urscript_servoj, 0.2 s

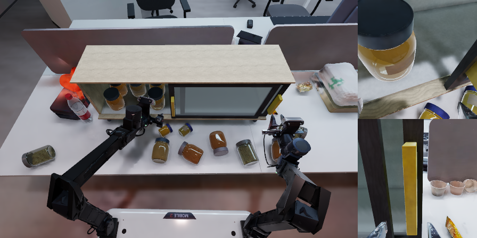R joints -30 92 39 55 -29 1, 437 -447 212, 100 1 1, 1 -100 0, 37. L joints -20 95 71 -5 1 -2, 473 126 191, 79 -33 -52, -35 -94 6, 88. Camera 6 -15 891, 52 2 -85, 2 -100 -1
servoj([-0.5173, 1.6028, 0.6847, 0.9645, -0.5091, 0.0109]) # right
rq_move(150) # right
servoj([-0.3564, 1.6538, 1.2378, -0.0954, 0.0174, -0.0274]) # left
rq_move(2) # left

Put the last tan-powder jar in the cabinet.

servoj([-0.4111, 1.6865, 1.3355, -0.4512, -0.0511, -0.1236]) # left
rq_move(0) # left
